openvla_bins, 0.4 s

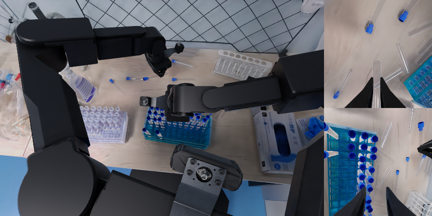R 35 -8 599, -12 6 99, 4 -100 6, 29. L -4 -138 751, 13 50 86, 44 74 -50, 10. Base. Camera 722, -4 -42 -91

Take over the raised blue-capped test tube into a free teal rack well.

141 103 130 154 150 115 76 166 129 117 117 115 121 0 128 128 128
